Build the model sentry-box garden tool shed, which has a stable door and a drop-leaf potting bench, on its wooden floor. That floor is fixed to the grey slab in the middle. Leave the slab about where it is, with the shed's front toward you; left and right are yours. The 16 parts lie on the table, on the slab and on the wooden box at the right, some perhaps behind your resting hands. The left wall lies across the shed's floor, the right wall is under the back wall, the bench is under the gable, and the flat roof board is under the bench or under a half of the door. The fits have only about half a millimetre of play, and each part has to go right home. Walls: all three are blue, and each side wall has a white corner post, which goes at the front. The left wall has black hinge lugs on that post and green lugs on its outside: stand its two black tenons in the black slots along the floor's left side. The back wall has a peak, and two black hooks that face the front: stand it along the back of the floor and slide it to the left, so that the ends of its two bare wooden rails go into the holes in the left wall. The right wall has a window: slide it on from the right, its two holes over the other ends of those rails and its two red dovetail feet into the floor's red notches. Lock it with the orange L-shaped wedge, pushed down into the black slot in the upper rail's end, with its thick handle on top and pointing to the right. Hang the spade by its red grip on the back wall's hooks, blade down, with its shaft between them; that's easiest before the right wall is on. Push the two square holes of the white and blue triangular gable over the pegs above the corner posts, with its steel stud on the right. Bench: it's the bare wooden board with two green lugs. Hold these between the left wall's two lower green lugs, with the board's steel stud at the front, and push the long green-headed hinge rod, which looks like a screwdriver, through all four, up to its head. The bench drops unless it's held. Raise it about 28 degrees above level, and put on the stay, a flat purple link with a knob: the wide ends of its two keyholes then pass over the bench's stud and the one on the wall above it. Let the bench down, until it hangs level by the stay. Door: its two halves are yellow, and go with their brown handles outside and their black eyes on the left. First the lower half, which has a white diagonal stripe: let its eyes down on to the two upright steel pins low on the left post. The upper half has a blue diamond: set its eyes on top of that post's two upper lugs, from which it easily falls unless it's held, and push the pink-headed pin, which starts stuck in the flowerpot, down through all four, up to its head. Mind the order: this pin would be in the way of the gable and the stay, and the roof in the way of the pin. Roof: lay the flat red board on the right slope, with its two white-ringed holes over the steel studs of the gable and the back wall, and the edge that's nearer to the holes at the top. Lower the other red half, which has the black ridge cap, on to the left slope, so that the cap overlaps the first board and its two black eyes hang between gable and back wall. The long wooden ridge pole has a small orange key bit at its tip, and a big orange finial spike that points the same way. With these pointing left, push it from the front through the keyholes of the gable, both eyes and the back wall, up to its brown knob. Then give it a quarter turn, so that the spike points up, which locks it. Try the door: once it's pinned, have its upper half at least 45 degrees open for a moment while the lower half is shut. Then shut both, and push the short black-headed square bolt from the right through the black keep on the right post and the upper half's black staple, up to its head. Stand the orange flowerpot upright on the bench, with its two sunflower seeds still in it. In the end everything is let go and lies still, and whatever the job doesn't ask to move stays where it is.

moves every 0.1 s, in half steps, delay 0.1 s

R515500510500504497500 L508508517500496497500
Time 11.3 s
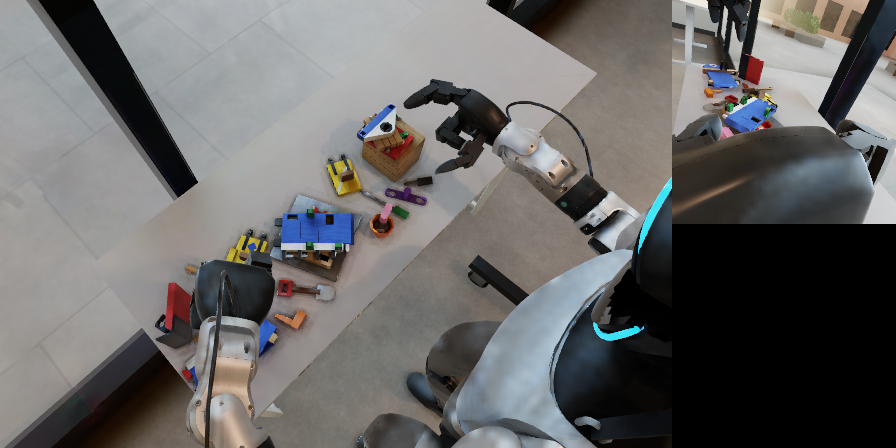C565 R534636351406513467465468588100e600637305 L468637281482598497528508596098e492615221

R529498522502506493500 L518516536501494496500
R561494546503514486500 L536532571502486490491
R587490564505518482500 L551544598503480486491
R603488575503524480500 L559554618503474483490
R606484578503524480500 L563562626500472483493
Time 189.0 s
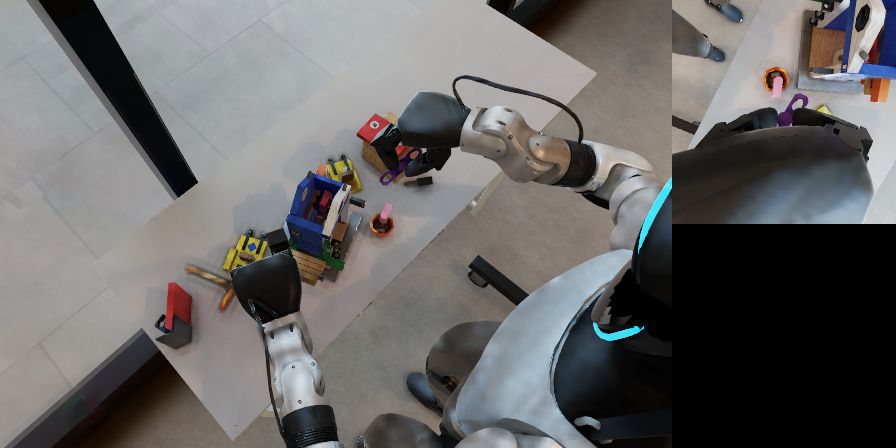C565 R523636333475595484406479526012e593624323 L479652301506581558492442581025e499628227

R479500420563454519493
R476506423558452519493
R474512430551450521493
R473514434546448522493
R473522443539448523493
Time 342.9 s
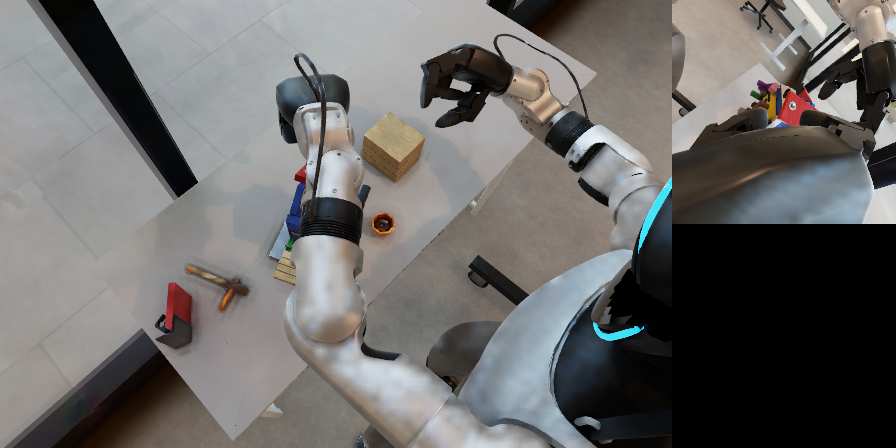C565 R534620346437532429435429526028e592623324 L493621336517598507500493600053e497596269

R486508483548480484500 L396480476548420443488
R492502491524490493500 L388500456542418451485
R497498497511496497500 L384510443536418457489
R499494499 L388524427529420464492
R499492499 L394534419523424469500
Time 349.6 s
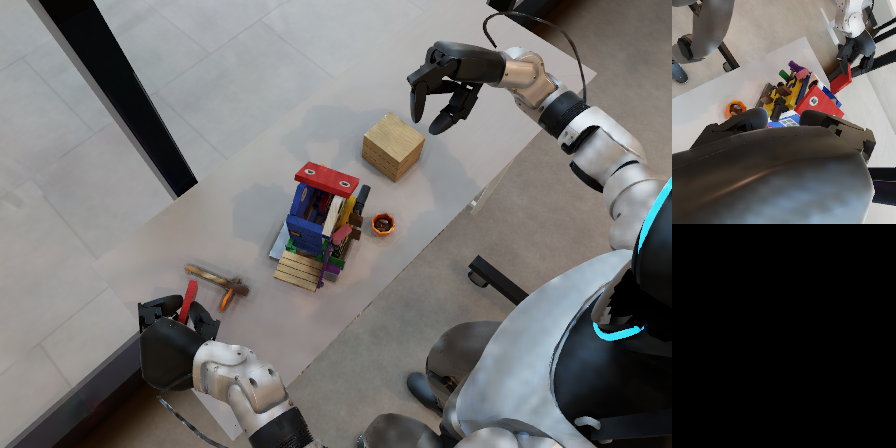C565 R532620343449556435427431498028e589619327 L448649282495556582407467518009e498627227

L552460511517554561496
L552460508513556562496
L549468502509554561496
L551472501507552560496
L551476498503552558496
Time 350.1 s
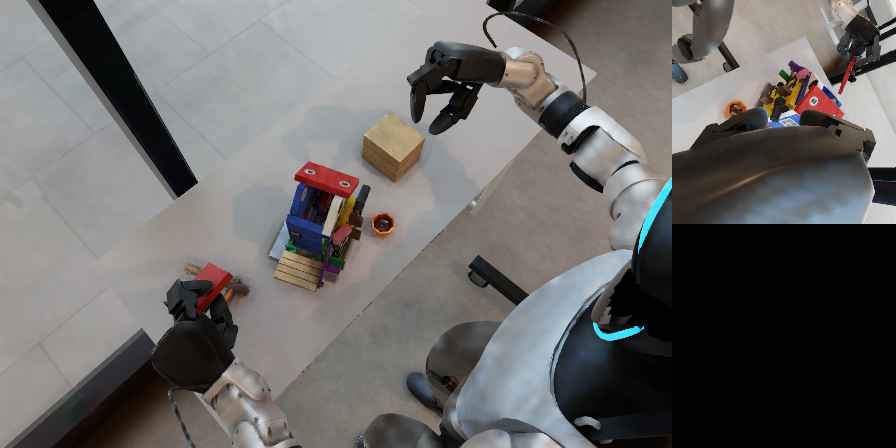C565 R532620343449556435427431498028e589619327 L458641285507548588445428543009e499625219

L551474498500552558496
L551474498498550561496
L551474498496548559496
L552476497493548559496
L551476498492546561496
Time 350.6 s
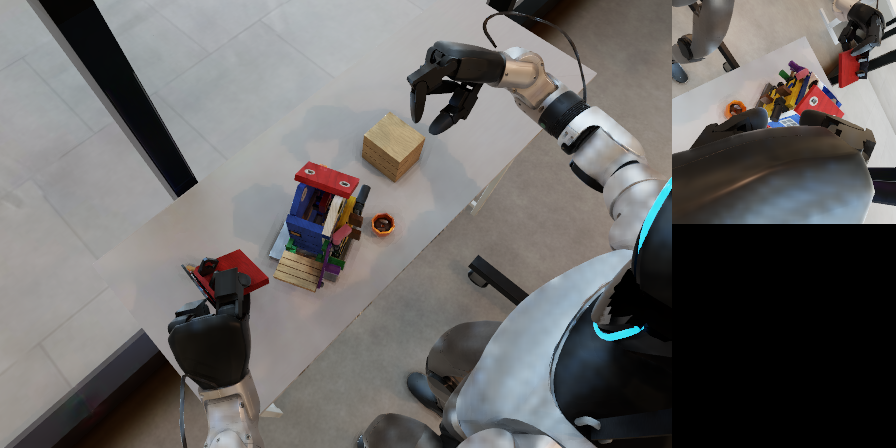C565 R532620343449556435427431498028e589619327 L469634285517555582502417555009e496620218

L552474499489546561496
L550472499488542562496
L550472499488540562496
L548470501488538565496
L548470501488538565496
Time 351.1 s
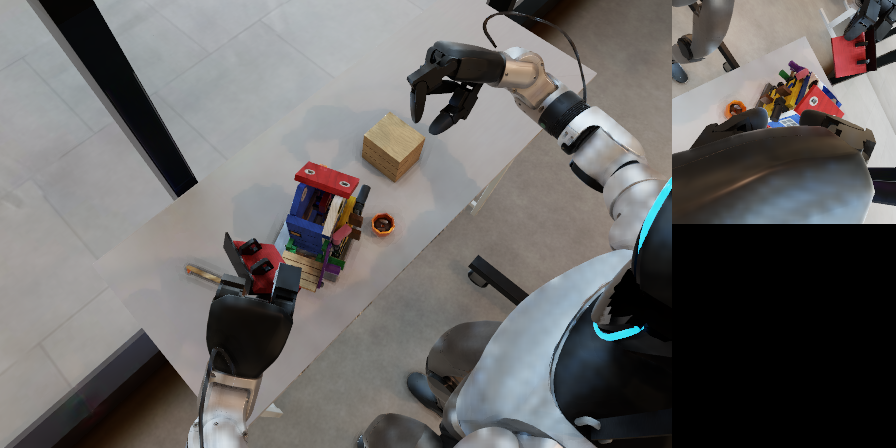C565 R532620343449556435427431498028e589619327 L481628285514571569557437553009e492612217

L545470501486534566496
L547470502485532565496
R490498487 L549470502483530566496
R482494473 L548470501485530568496
R466490447 L547470499483526569496
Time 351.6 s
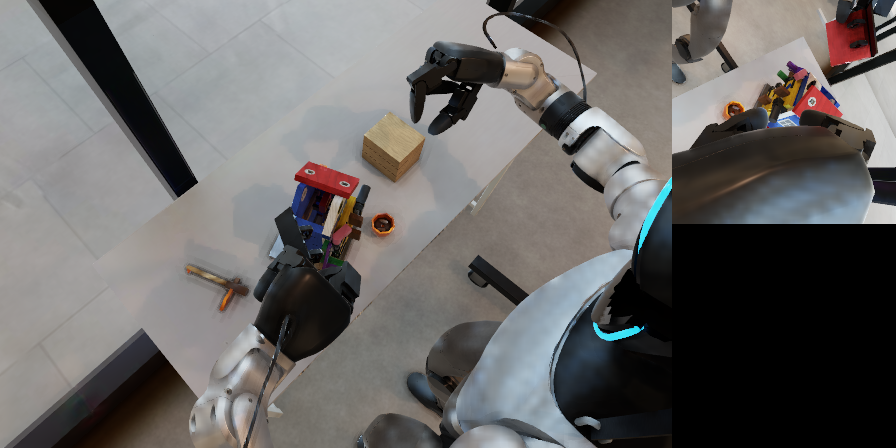C565 R531620342448556435428431499028e589620327 L493622286492582557592483536009e490602217

R452486427 L548472501482524568496
R441484413500498500500 L550474499482522568496
R438484410 L551478498481522563496
R439484411 L551482495481520560496
R442486414 L548486495479516559496
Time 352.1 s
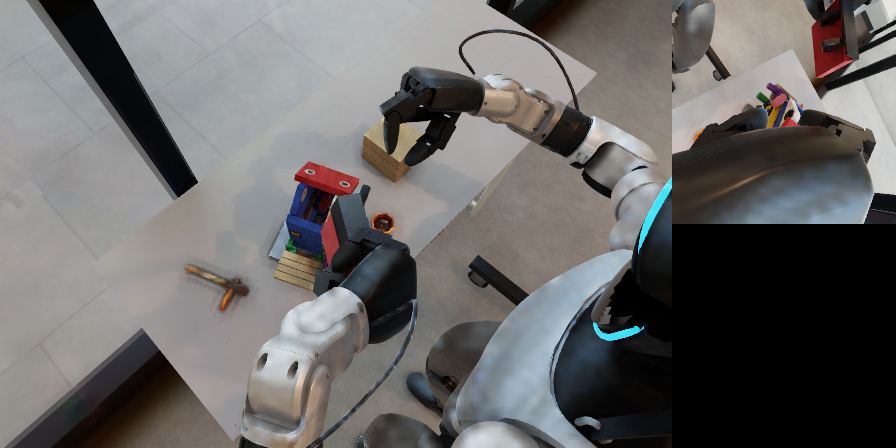C565 R520616326449555434428431499028e592621325 L505615286458574553590540515009e487594223

R449486424501500499500 L537492495481510544496
R456490434 L527500493484506529496
R468494453 L511504495490500510496
R475496466 L504502499
R485498481
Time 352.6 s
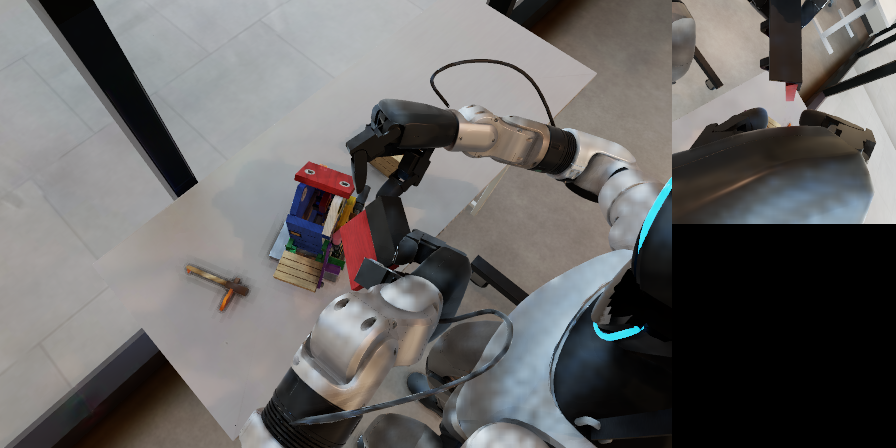C565 R511614312449555434428431498028e587623326 L512613285442563552575566503009e486587233

R492498491 L499500504
R497500497 L499500504
L499500504
R497498497 L499498504
hold
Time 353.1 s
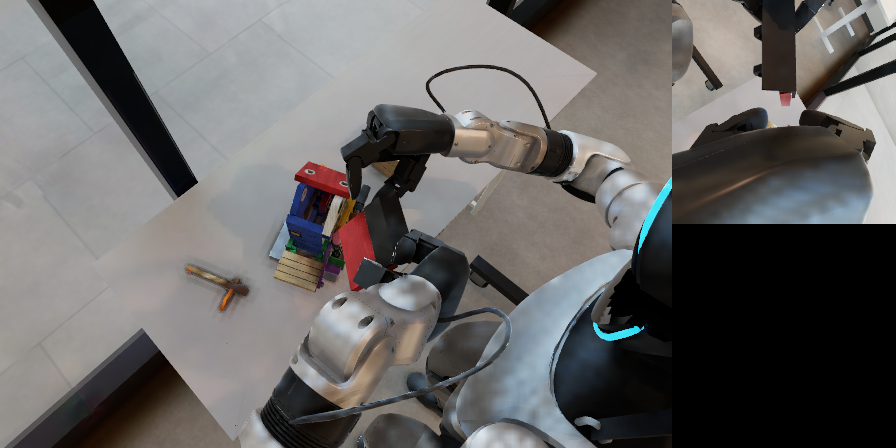C565 R510614310449555434427432499028e586623326 L512613285442564551575566503009e486588233

hold
hold
hold
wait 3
R499500493
R497502486500500497500
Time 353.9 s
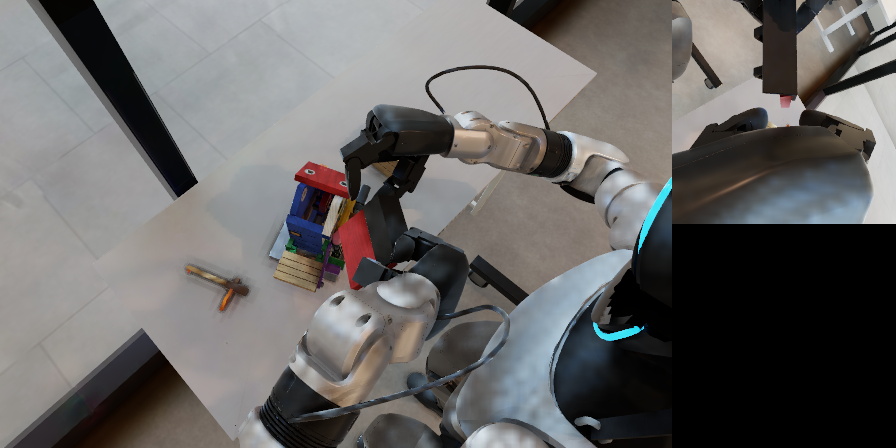C565 R509613309449556434427431498028e585624326 L512613286442564550576565504009e486588233

R496506473
R495508466
R496508467
R498508474
R500506486501500499486
